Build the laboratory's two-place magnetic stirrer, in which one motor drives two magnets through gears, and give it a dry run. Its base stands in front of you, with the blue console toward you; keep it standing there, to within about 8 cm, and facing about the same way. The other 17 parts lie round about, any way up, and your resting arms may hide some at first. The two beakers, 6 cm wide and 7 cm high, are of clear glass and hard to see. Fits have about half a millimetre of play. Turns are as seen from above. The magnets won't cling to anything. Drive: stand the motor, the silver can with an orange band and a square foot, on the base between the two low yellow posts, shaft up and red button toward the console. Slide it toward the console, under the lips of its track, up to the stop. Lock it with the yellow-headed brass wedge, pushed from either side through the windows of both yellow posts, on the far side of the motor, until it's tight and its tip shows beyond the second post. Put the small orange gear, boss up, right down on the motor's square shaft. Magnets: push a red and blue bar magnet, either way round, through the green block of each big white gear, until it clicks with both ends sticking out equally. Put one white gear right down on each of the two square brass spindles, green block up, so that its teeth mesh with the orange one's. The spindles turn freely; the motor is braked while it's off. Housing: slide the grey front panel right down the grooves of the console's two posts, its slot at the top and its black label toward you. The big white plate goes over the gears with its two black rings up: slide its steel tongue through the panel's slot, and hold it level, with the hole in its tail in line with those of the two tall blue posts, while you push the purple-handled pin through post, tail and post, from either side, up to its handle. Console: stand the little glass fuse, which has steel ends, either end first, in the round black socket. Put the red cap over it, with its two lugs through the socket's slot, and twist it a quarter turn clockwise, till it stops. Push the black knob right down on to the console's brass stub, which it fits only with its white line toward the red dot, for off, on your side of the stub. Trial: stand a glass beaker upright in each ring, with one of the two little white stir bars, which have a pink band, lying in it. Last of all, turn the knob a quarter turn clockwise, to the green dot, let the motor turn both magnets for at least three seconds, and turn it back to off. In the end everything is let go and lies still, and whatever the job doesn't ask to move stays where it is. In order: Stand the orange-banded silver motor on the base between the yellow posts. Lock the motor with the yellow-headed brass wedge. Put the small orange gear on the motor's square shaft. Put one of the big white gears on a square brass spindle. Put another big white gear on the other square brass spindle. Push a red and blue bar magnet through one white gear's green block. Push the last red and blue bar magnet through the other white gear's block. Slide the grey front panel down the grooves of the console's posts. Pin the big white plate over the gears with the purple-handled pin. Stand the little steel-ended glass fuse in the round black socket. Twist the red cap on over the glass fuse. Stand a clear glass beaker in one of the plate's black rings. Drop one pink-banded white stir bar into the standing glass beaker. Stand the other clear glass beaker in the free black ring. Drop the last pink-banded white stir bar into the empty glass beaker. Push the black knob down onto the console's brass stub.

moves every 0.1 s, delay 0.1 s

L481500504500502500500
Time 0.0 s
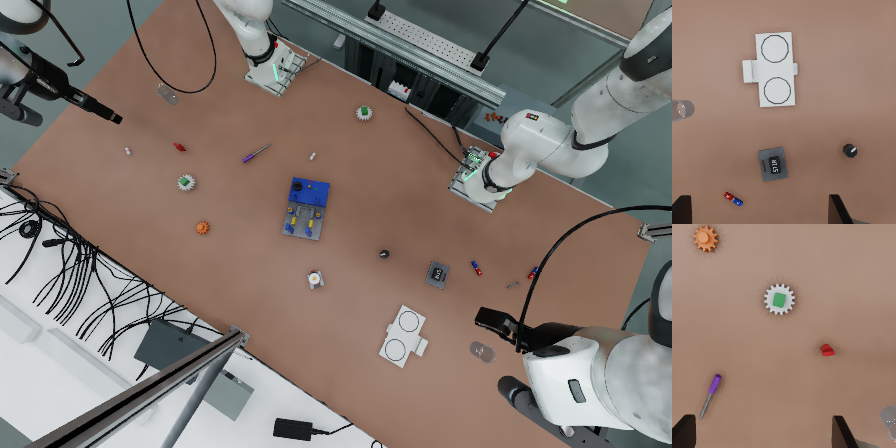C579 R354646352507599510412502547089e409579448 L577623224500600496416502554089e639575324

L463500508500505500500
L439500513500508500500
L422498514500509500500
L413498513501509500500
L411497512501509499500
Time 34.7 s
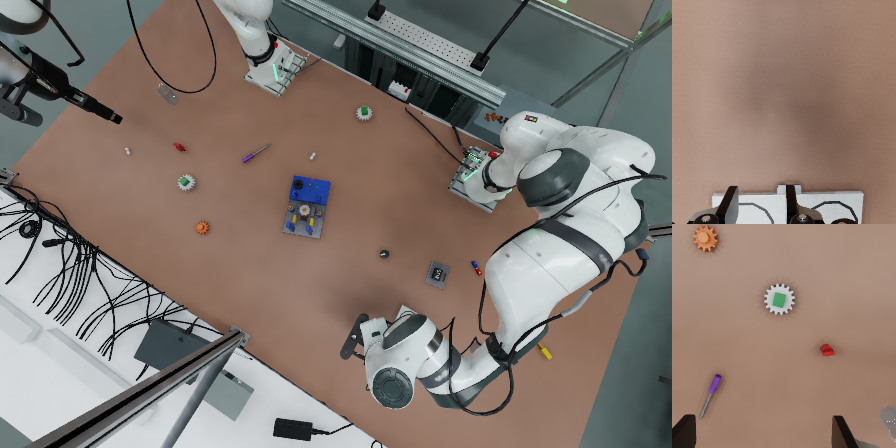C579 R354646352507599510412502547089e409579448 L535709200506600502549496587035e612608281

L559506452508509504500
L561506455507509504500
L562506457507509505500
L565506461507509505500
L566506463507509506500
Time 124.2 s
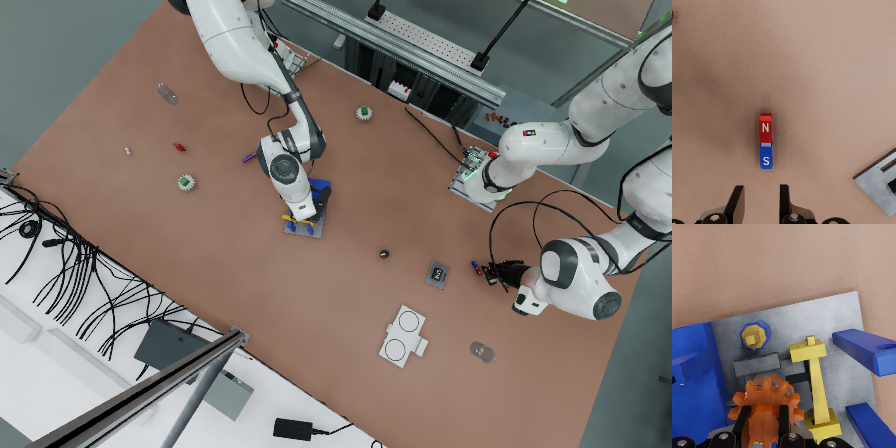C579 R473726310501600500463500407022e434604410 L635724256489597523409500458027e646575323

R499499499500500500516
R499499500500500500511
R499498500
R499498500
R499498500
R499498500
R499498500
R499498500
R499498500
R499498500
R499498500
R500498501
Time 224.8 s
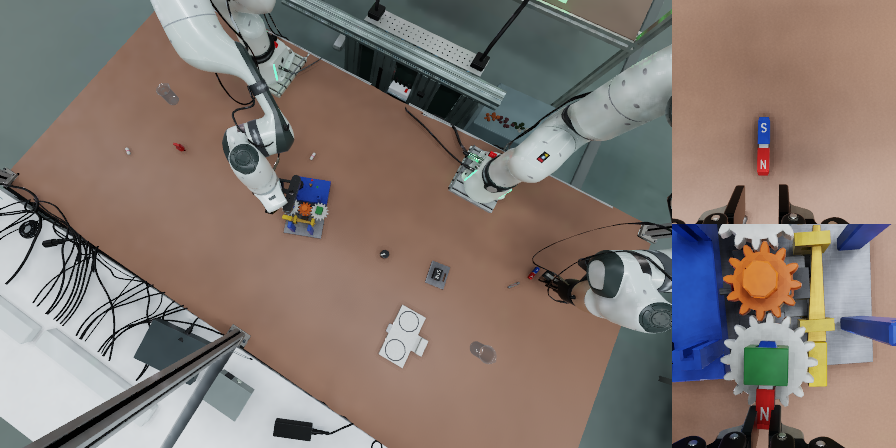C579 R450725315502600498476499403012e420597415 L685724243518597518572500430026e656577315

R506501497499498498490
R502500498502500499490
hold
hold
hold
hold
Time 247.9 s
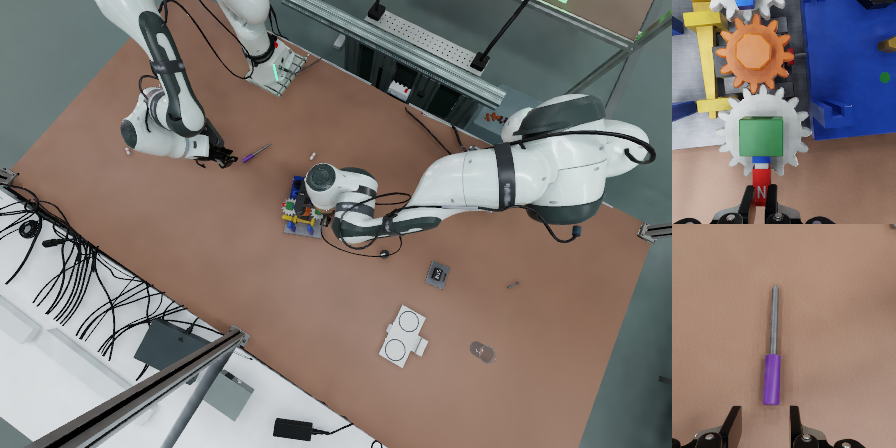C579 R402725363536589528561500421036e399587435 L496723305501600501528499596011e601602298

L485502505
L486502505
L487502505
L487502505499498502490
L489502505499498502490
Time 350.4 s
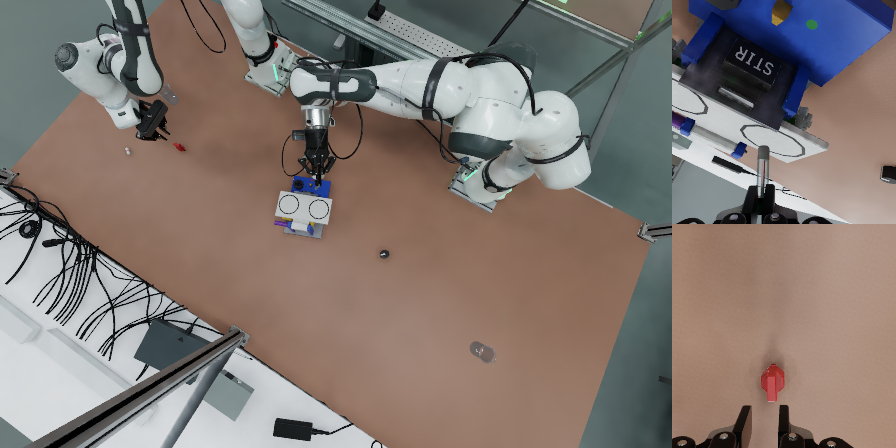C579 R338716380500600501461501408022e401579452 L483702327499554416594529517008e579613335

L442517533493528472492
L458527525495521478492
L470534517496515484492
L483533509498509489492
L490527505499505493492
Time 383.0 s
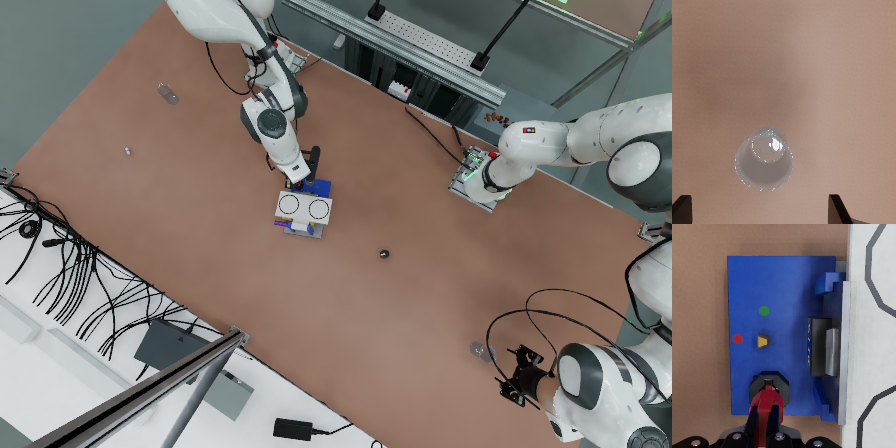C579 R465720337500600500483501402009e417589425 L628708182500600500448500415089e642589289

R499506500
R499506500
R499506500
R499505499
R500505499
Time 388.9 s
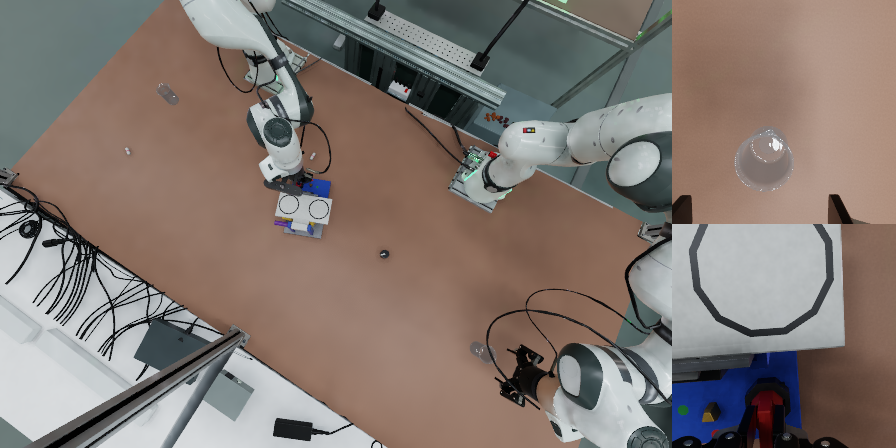C579 R465725336497600502403497525020e425590423 L628708182500600500448500415089e642589289

R500497502
R500496502
R500496502
R500496502
R500496502
R499497502
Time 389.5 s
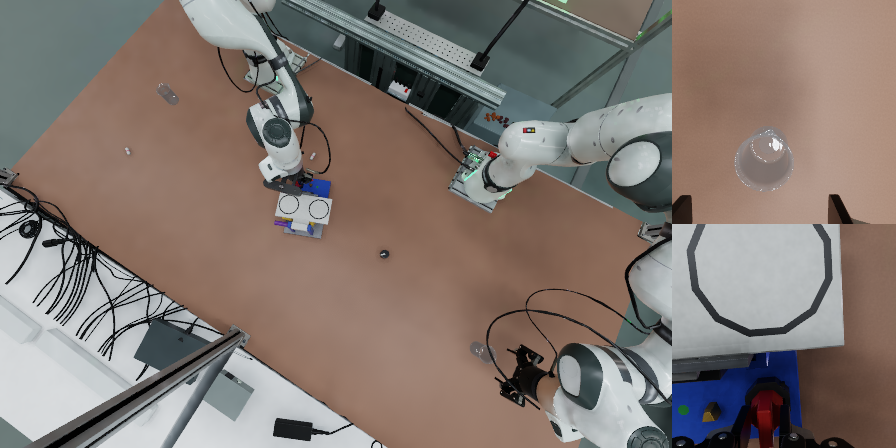C579 R465725337498600502403497525023e425590423 L628708182500600500448500415089e642589289

R499497502
R498498502
R498499503
R498500503
R499501502
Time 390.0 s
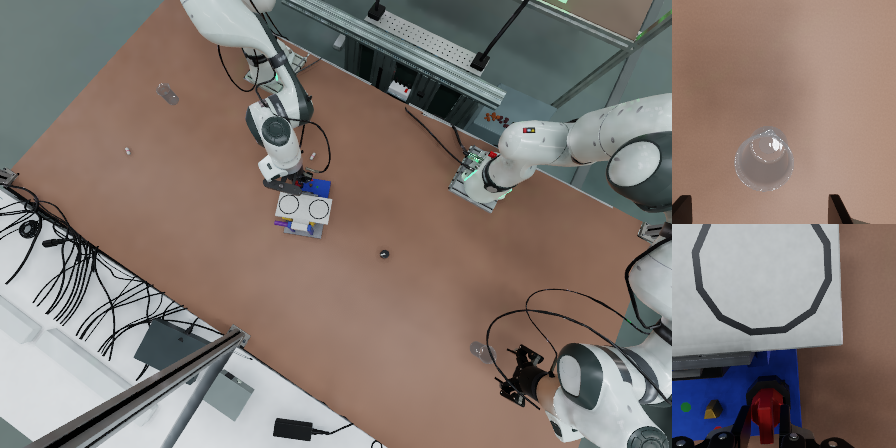C579 R465724337498600502403498525023e425589424 L628708182500600500448500415089e642589289

hold
hold
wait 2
R500488499 L500506501
R500475499 L500512501
R493460504500497500500 L501517500
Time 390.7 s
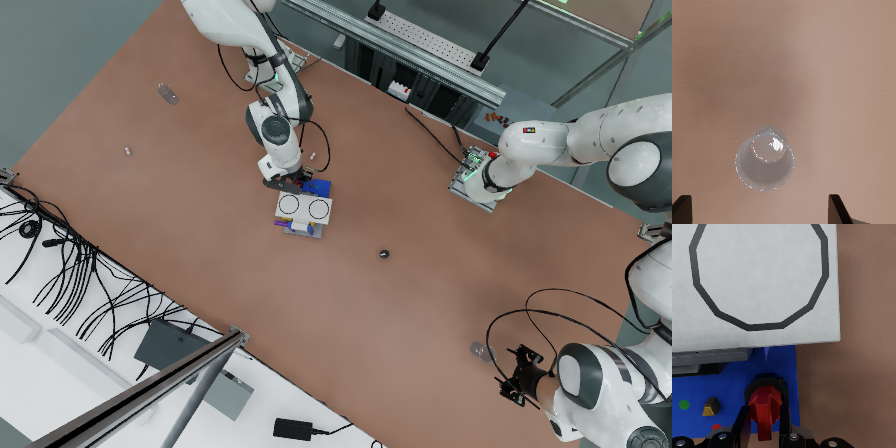C579 R465723337499600502403498525023e425588426 L628708183500600501448501415089e642589289

R485450511501495501500 L501521499
R466454526501490501500 L500523498
R449464539502487501500 L500525496
R434480552502484501500 L500527494
R425491559502483501500 L500527493
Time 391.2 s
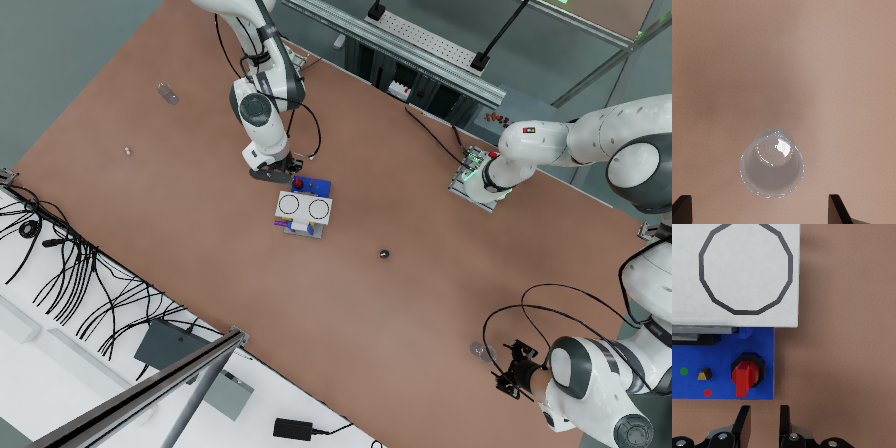C579 R456709341500600501401500514023e425582438 L629713185500600501448501414089e642590288

R423496562501483501500 L500527493
R424498560499482501500 L500527493
R425498558499482501540 L500525493
R425497556498482501540 L500524493
R424496550498482500540 L499522493
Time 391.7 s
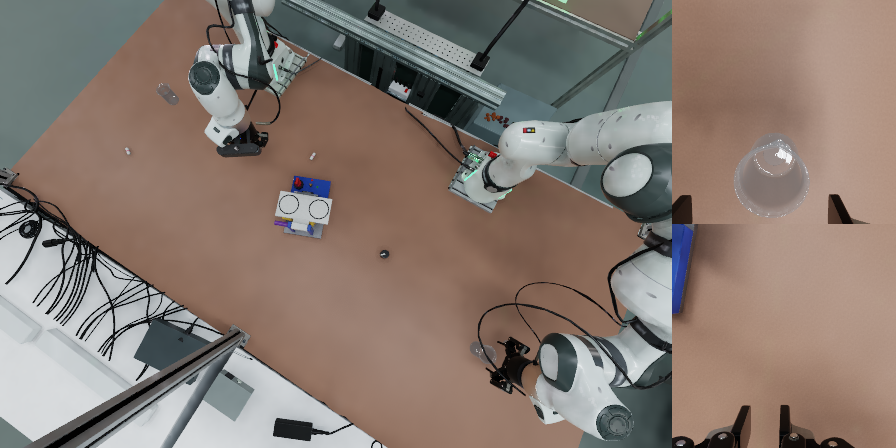C579 R427708363500600504400501491029e425575459 L629721185500600501448501414089e642592286

R423496544498482500540 L499521493
R420496536499482500540 L499520494
R418496529499482500530 L499520494
R417497528499482501518 L499519494
R415498529500481501506 L499518493
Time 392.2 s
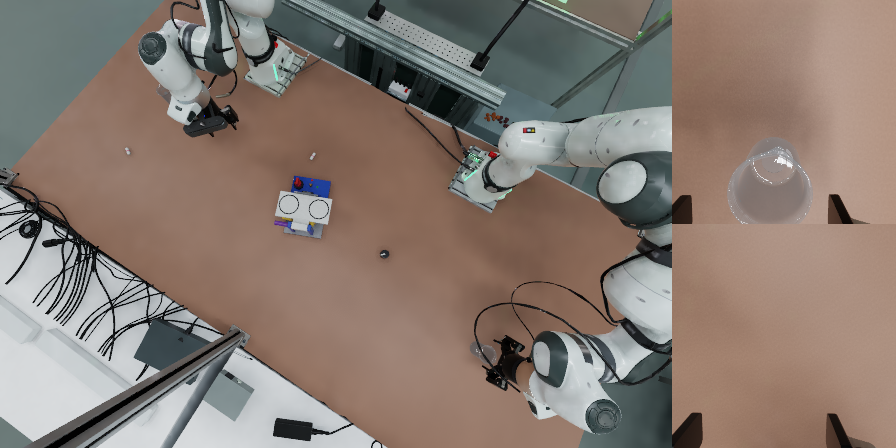C579 R396708379502600501405503468086e425574472 L629725185500600501448501414089e641594283

R415499535500481502500 L500517493
R417499540501480503500 L500517493
R420499547501480503500 L500516493
R423499552501480503500 L500517493
R428499558501481503500 L499514493
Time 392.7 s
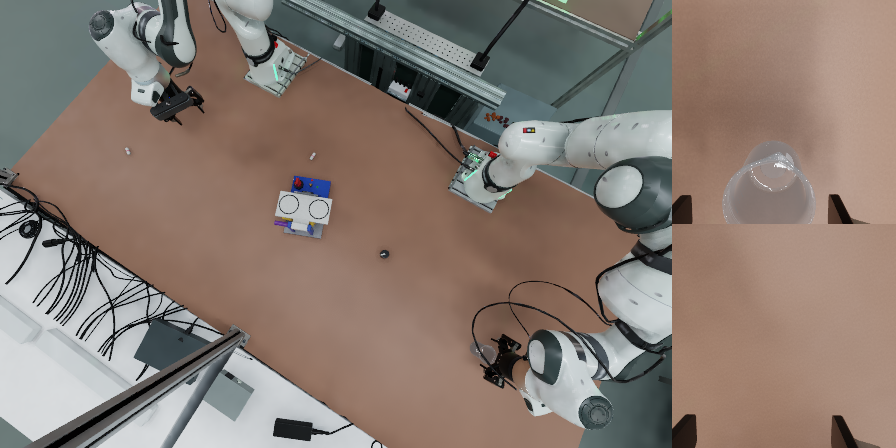C579 R366708394503600500416503446089e422574474 L629729185500600501448501414089e641595282

R431498563501481503500 L499512493
R436498568501481503500e493501517 L499510493
R440497572502480503500e494502518 L499509493
R441496571502481503500 L500508493
R440495568501481503500 L500508494
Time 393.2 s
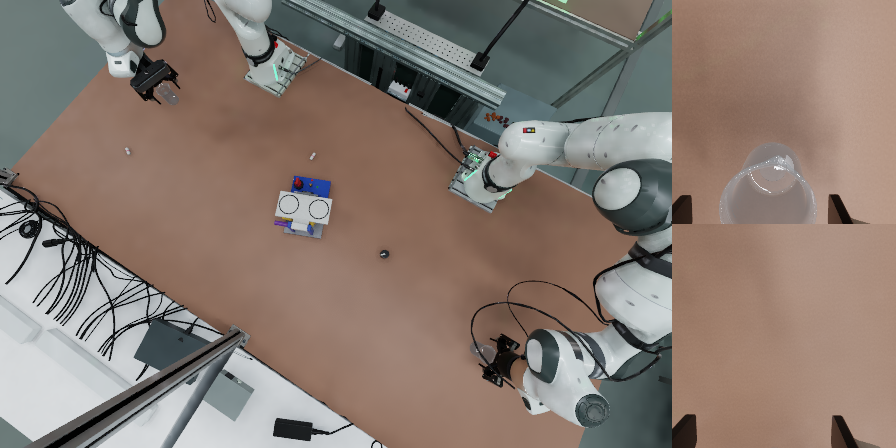C579 R342709419503600499431501427089e418574479 L629730185500600501448501414089e641596281

R439494558502482503500 L500506494
R437494551503484503500 L500503495
R451495534505489503500 L500500496
R465499520506494502500 L500499498
R478503510507497501500
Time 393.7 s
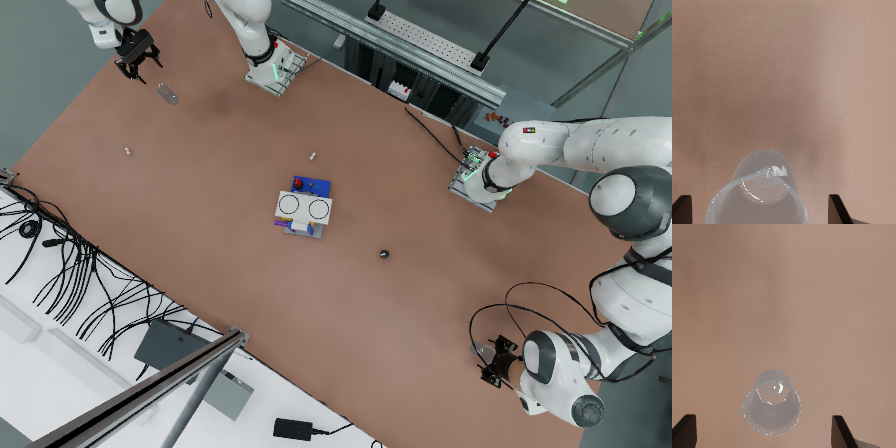C579 R325707437501600494446495416089e416575483 L629732183500600500449500414089e641598279

R484504506507498500500 L500498502
R485503505507498500500 L500499502
R485502505506498500500 L500499503
R487502504506499500500 L499499503
R492502504505499500500 L499499503
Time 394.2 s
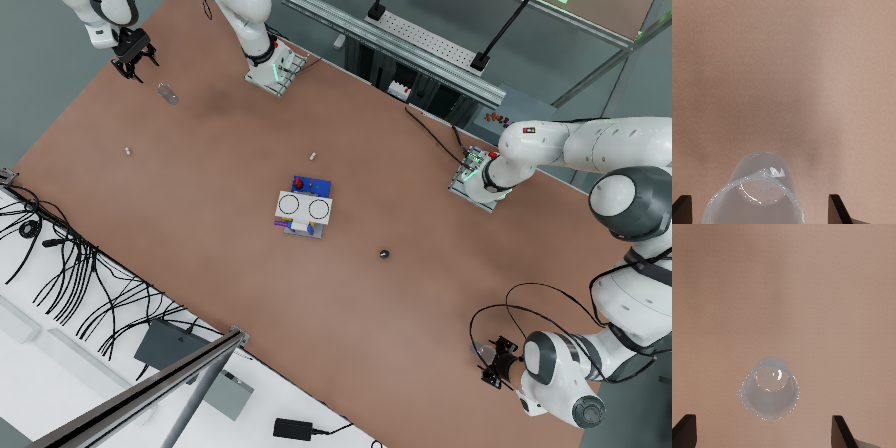C579 R322707438500600496447497415089e414575480 L629732182500600500448500415089e641598279

R497502504504499500500 L499499503
R500501503 L499499502
R502499502 L499499502
R503498501 L499499502
R502497501 L500498501
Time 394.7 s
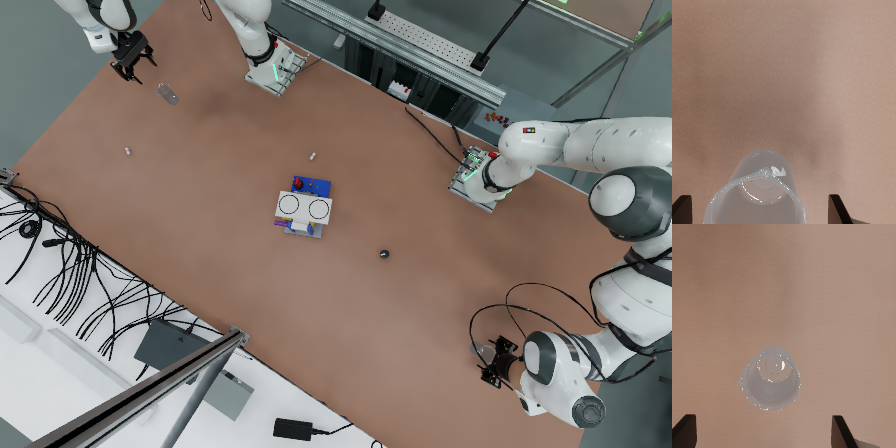C579 R320708439500600501449501414089e411575476 L629732183500600500448500415089e641598279

R502497500 L500498501
R502497500
R502497500
R502497500
R502497500
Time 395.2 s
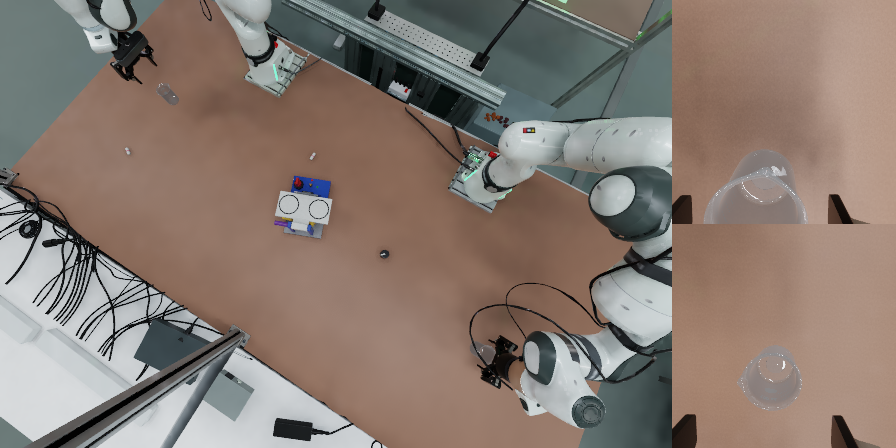C579 R320708439500600502448501414089e411575477 L629732183500600500448501415089e641598279

R502497500
R503498500
R503499500
R503500500
R503501500
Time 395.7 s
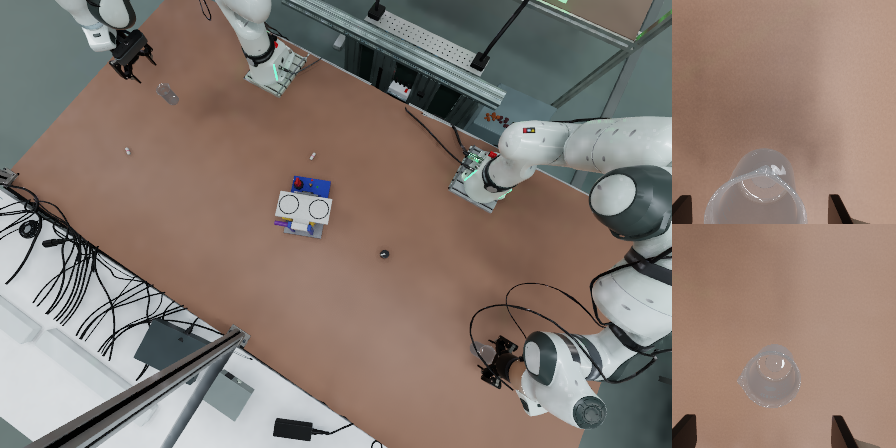C579 R320707439500600501448501414089e412575477 L629732183500600500448500415089e641598279

R503502500
R502502500
hold
hold
L500501501500500500460
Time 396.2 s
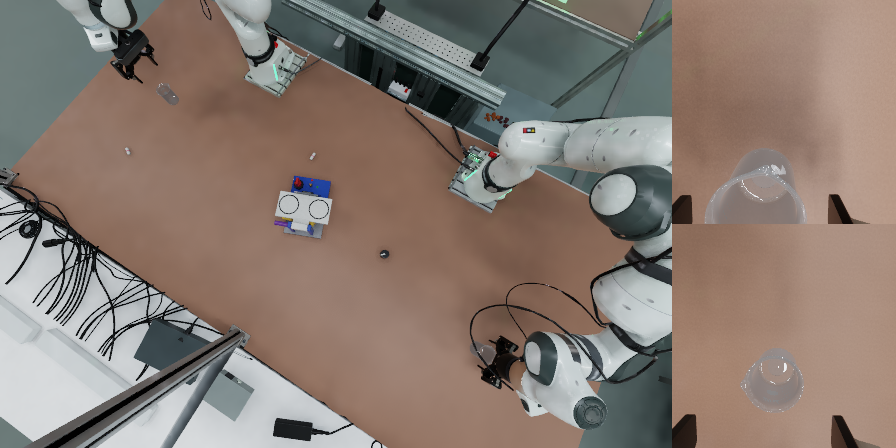C579 R321708439501600501448501414089e413575478 L629732183500600500448500415089e641598280

L500501501500500500460
L500501500500500500460
L500500500500500500460
L500500500500500500460
L500500500500500500460
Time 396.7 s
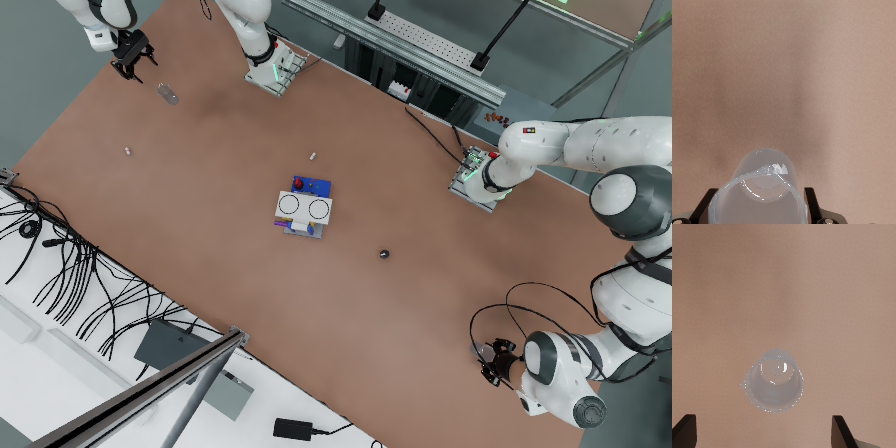C579 R321708439501600501448501414089e413575478 L629732183500600501448501415059e641598280

L500500500500500500460
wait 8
L500488500
L500476500
L498458502
L495444504
L489431509
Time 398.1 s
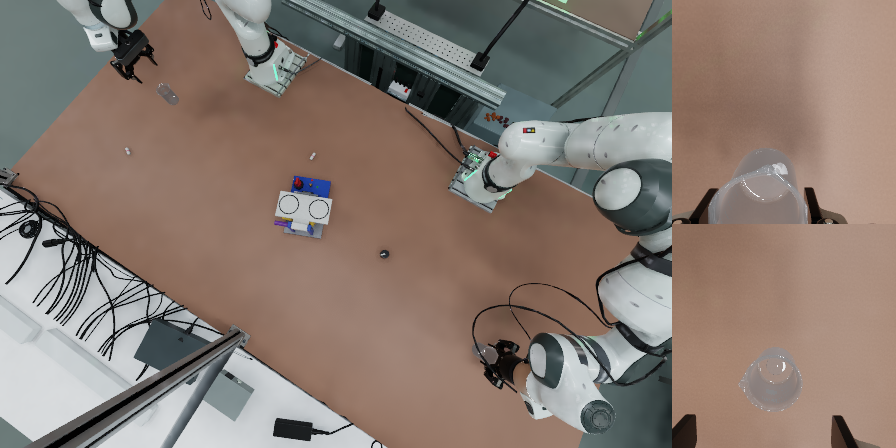C579 R321708439500600500448500414089e413575478 L628726183500600501448501415059e641595283

L482424515499501500490
L472427524
L465434532499501499490
L453455543
L445473551
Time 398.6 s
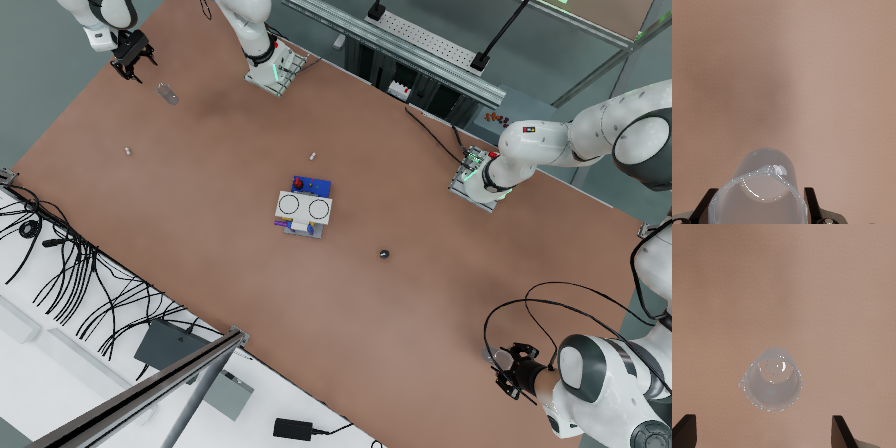C579 R321708439500600500448500414089e413575478 L620699190499600500444500417059e641585297

L439490557500499498490
L438498559
L438501558
L438500555498498499490
L438498554497499500490
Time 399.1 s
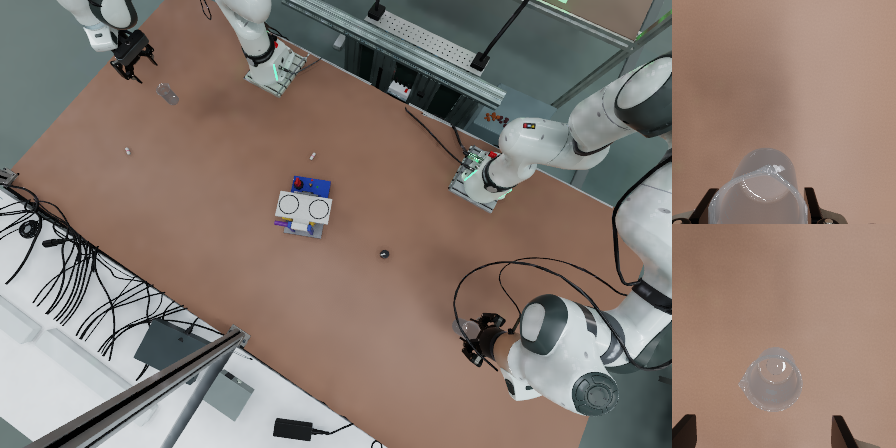C579 R321708439500600500448500414089e413575478 L596695212500600503442502418059e638579311

L438497554497499500490
L437496554497498500490
L436496553497498500490
L435496552497498500490
L434496552497498501490
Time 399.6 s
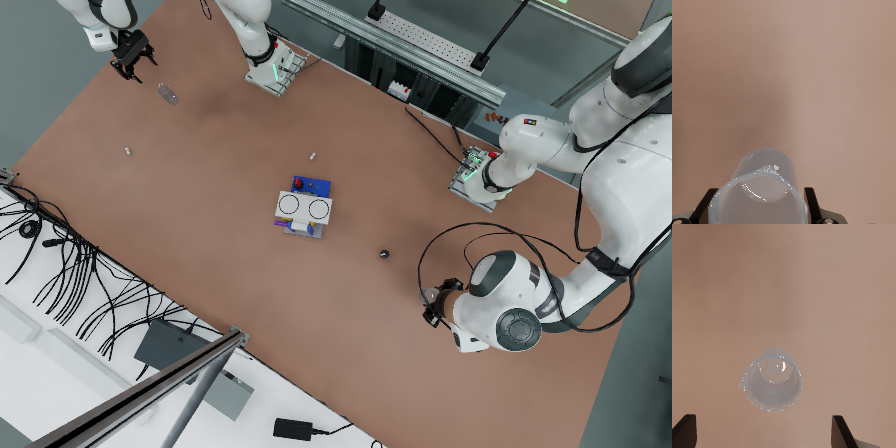C579 R321708439500600500448500414089e413575478 L571695235500600503440502420059e635576320

L434496551497498501490
L433496551498498501490
L433496551498498501490
L431496550
L428496548498498501490
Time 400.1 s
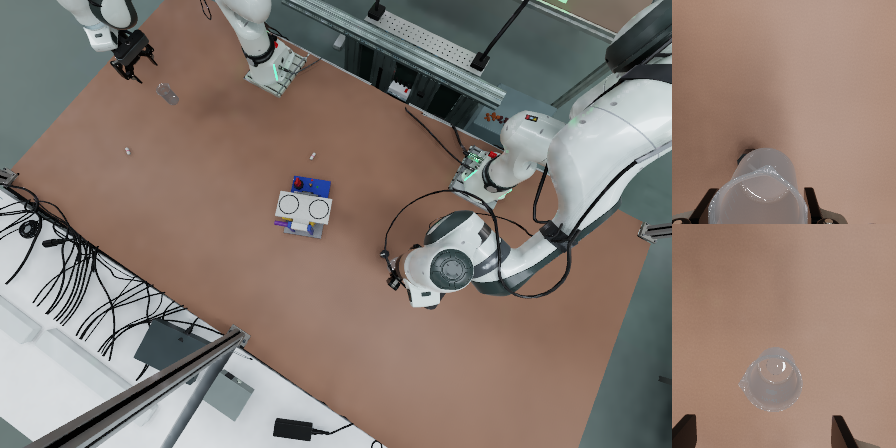C579 R321708439500600500448500414089e413575478 L547695258501600502438502421059e631576324

L425497547
L423500545498499501490
L422503543
L421505542499500499490
L419505543
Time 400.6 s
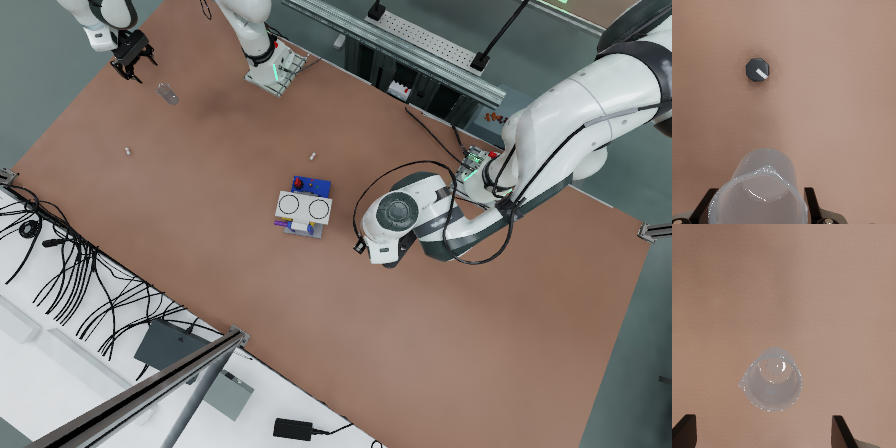C579 R321708439500600500448500414089e413575478 L524693282499600501437500422059e625578325

L419505543
L418504544499499499490
L421506541e444533482
L425508539499499500490e444536486
L440517525
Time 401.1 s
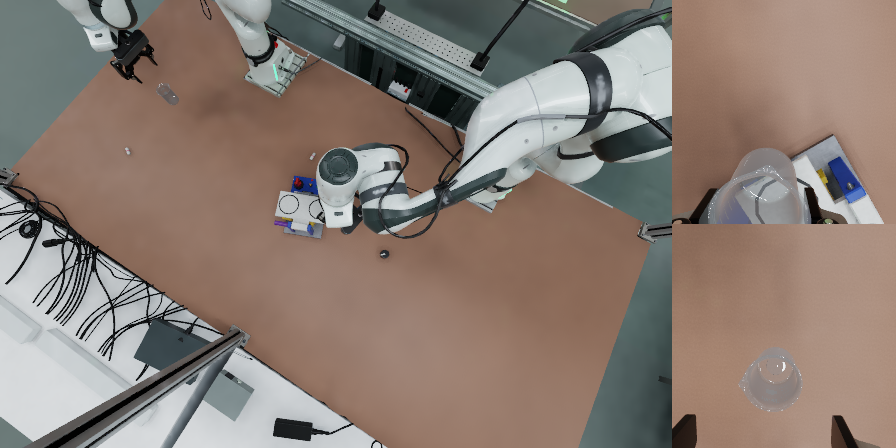C579 R321708439500600500448500414089e413575478 L499693303499600502435501424059e612584319

L455525511497498499490
L470530497497497499490
L479531490497496499490
L483525487497496500490
L484519488496496501490
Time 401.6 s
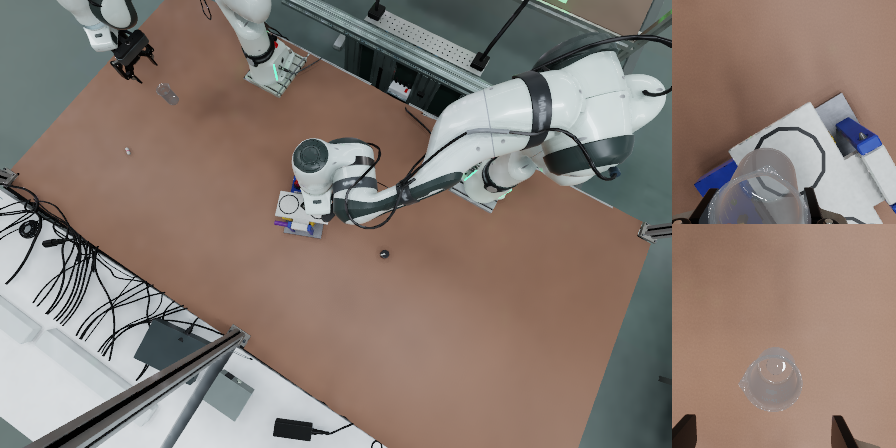C579 R321708439500600500448500414089e413575478 L489701311501600504434503425059e602591317

L485513490496496501490
L485511491496497501490
L485509491495497501490
L485510491495497501490
L485509491496497501490
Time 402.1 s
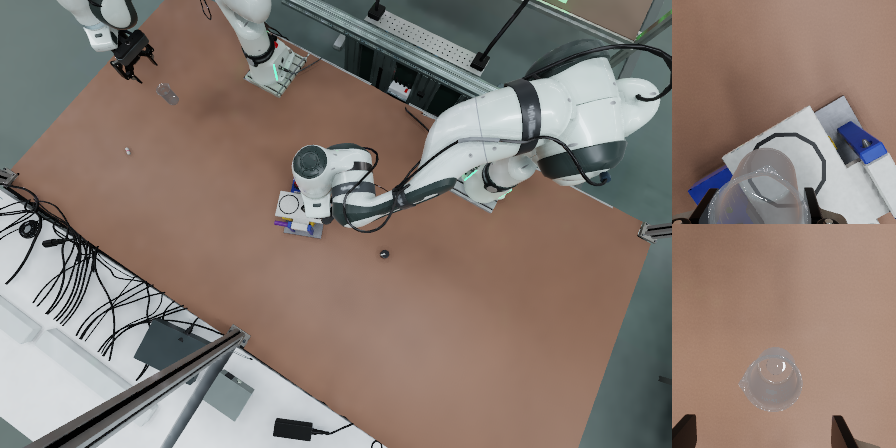C579 R321708439500600500448500414089e413575478 L489704311501600504434504425059e600593316

L485508491496497502490
L485507491496496502490
L485507491496497502490
L486507491496497501490
L488506493497497501490
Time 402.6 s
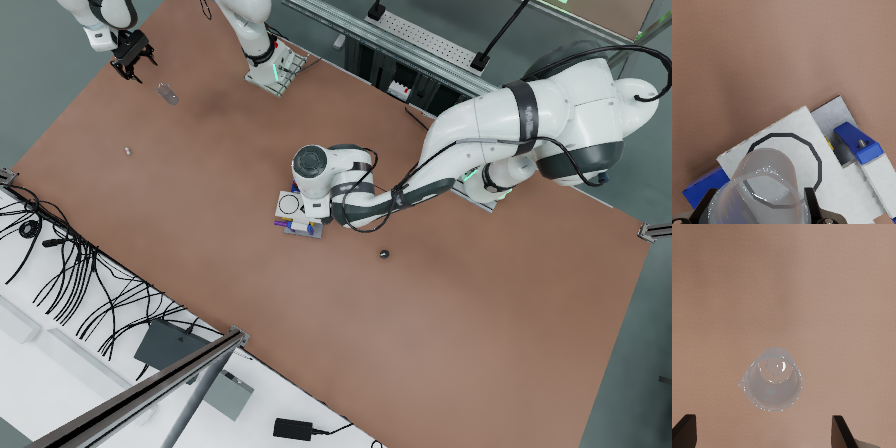C579 R321708439500600500448500414089e413575478 L488705310500600503434502425059e600593316

L490505496
L493502498
L497500499
L500498499
L502498499
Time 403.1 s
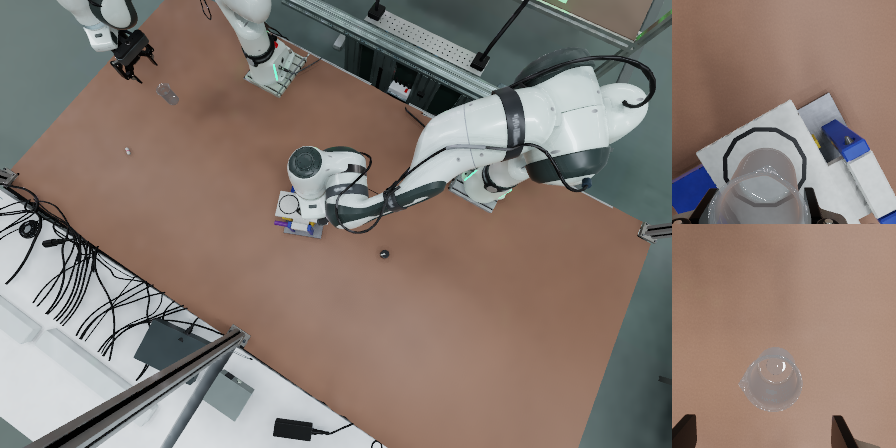C579 R321708439500600500448500414089e413575478 L484707309499600501436500423059e597595315

L503498500
L503498500
L503498500
L503498500
L503498500
L503498500
L503498500
L503498500
L503498500
L503498500
L503499500
L503499500
L503500500
L503501500
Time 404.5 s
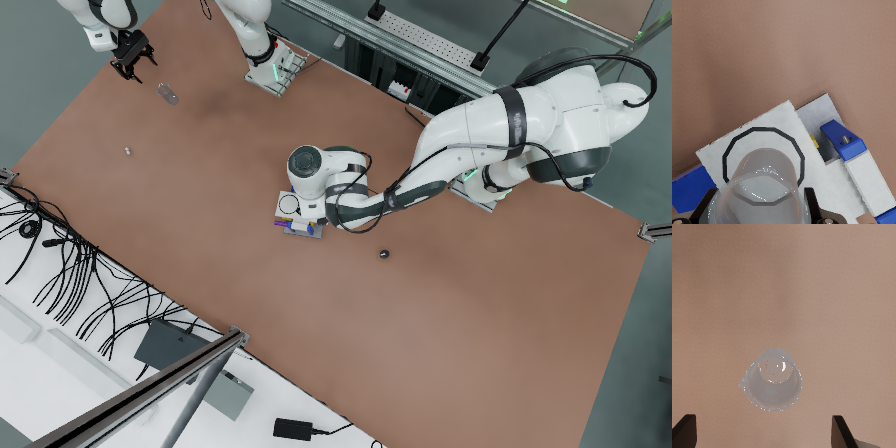C579 R321708439500600500448500414089e413575478 L484706308500600501436500423059e597595315

L502501500
hold
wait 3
L500502499
L501503499
L501504500
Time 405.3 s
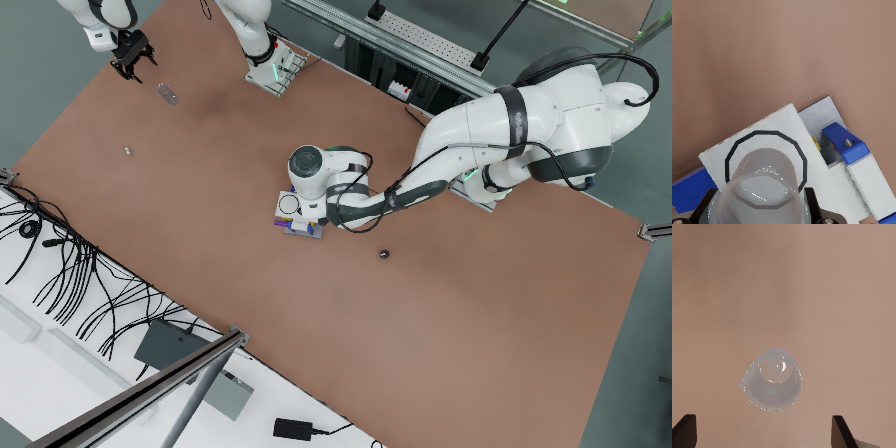C579 R321708439500600500448500414089e413575478 L485706308500600500436500423059e598595315

L500504500
L498503500
L497502500
L497501500
L497501500
L497501500
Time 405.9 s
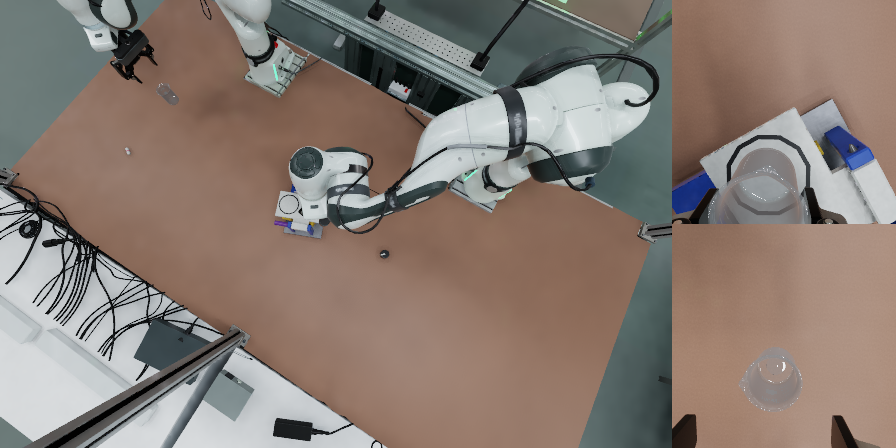C579 R321708439500600500448500414089e413575478 L486707308501600501436501423059e598595315

L498501500
L498501500
hold
hold
L499502500
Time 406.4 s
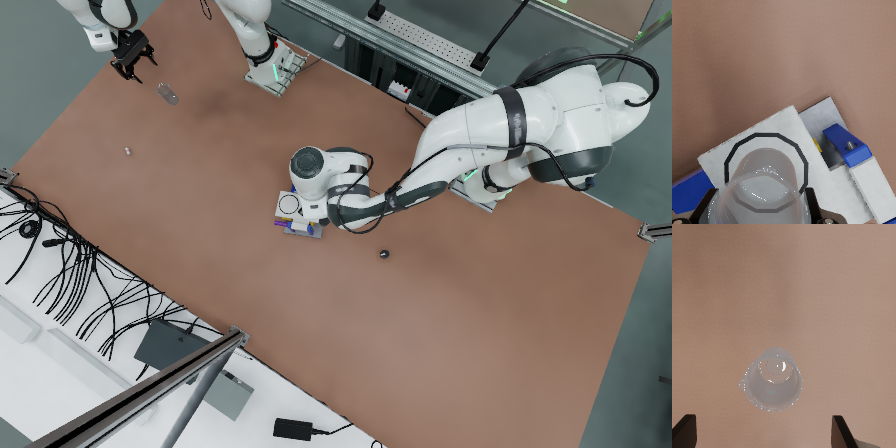C579 R321708439500600501448500414089e412575478 L485707308500600501436500423059e598595315

L499503500
L499503500500500500520
L499502500500500500520
L499502500500500500520
L499502500500500500514
L500502500
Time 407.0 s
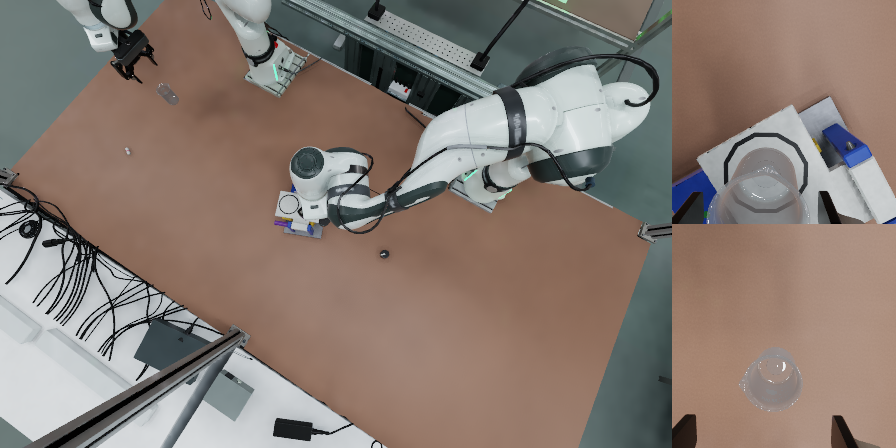C579 R321708439500600501448500414089e412575478 L485707308499600501436500423078e598595315

L500502500
L499502500
hold
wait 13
L499487501
L499476501
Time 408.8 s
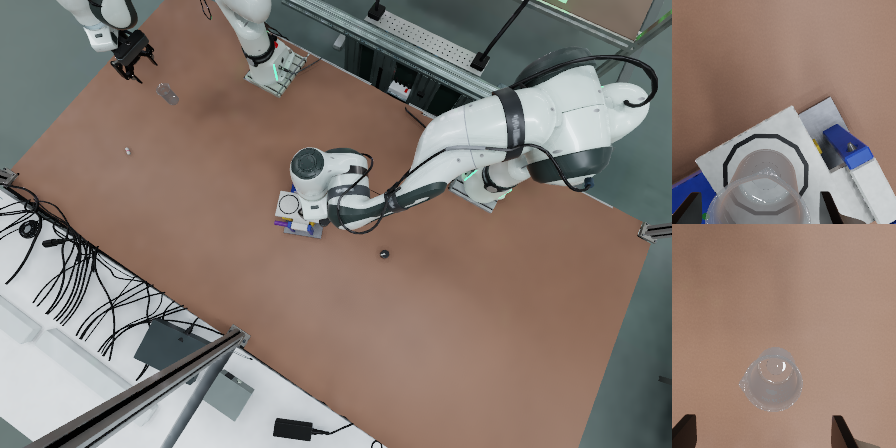C579 R320708439500600501448500414089e412575478 L485708308499600500436500423079e598595315

L501464507499503499500
L504456514498505499500
L507460537493515499500
L510468555488523499500
L513479574483531498500
